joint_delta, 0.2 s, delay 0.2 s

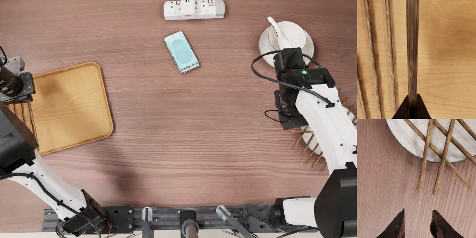R joints 4 88 62 -63 17 86, 268 -281 109, 5 -29 -95, -99 -11 -1, 20. L joints 31 121 95 -63 1 15, 346 468 57, 1 0 -100, 30 -95 0, 5. Camera 16 18 889, 30 1 -95, -1 -100 -1

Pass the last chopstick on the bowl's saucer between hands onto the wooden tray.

R460539476537525531499 L510544491528500527495
